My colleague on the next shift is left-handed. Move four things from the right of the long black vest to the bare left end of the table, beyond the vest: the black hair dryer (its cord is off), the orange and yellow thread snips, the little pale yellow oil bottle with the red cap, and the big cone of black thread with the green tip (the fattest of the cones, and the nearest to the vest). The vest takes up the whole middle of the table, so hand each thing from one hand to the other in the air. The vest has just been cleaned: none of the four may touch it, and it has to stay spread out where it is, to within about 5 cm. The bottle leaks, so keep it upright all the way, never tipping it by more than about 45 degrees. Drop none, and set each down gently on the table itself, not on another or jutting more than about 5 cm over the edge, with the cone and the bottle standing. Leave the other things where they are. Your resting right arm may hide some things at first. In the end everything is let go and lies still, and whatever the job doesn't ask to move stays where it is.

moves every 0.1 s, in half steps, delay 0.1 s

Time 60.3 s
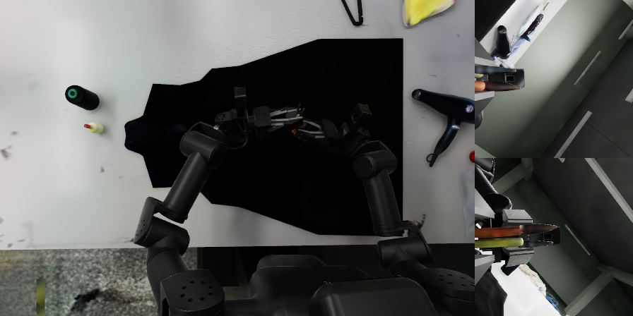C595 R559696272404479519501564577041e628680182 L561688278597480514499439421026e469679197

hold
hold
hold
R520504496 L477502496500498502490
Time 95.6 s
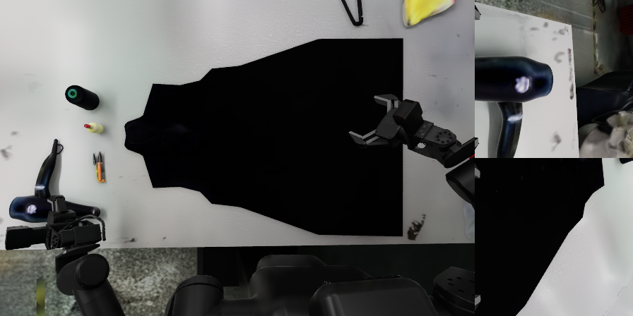C595 R596678279449574543556491582106e670643192 L377712205428569508510499599107e458655128

hold
hold
hold
hold
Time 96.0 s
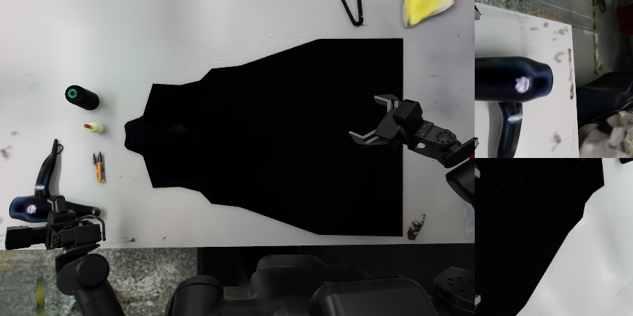C595 R596678279449574543556491582106e670643192 L377712205428569508510499599107e458655128

done
